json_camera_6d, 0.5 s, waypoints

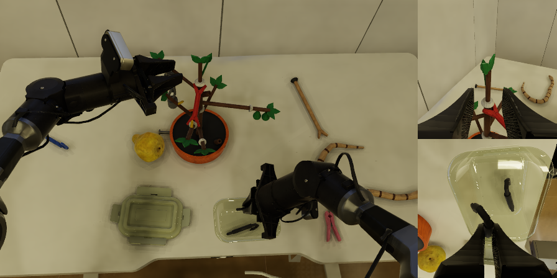R 86 144 807, -42 36 83, -4 91 -41, 7. L -68 -124 717, 88 -28 38, 44 78 -45, 29. Camera 855, 3 -50 -86
{"right": {"position": [0.086, 0.144, 0.807], "rotation": [0.907, 0.209, 0.367, -0.042, 0.909, -0.415], "gripper": 0.007}, "left": {"position": [-0.068, -0.124, 0.717], "rotation": [0.172, -0.563, -0.809, 0.442, 0.778, -0.447], "gripper": 0.029}}

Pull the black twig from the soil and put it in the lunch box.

{"right": {"position": [0.082, 0.171, 0.841], "rotation": [0.904, 0.227, 0.362, -0.049, 0.897, -0.439], "gripper": 0.001}, "left": {"position": [-0.068, -0.124, 0.717], "rotation": [0.171, -0.562, -0.809, 0.442, 0.778, -0.446], "gripper": 0.030}}
